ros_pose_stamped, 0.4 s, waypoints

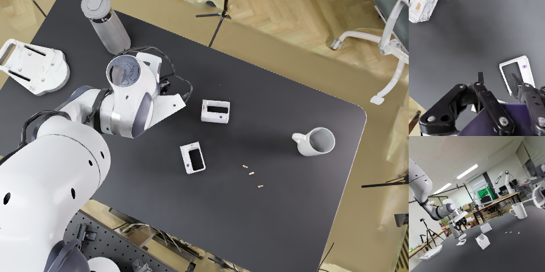R 590 123 108, 16 8 -98, -84 53 -10, 43. Camera 400 -163 964, 18 9 -98, 47 -88 0
pose: {position: {x: 0.5905, y: 0.1235, z: 0.1084}, orientation: {x: -0.486, y: 0.869, z: -0.005, w: 0.092}}
gripper: {position: 0.0433}

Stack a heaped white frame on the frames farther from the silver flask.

pose: {position: {x: 0.5587, y: 0.1721, z: 0.1058}, orientation: {x: -0.582, y: 0.812, z: -0.012, w: 0.043}}
gripper: {position: 0.0440}
